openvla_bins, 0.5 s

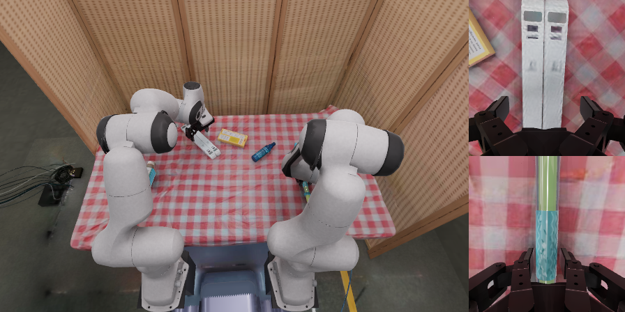R 338 127 1222, 1 55 83, 100 -5 2, 32. L -181 -109 1336, -2 57 82, -72 56 -40, 85. Camera 1116, 0 -55 -84

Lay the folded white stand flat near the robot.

127 129 128 128 128 128 181 128 132 135 128 127 128 254
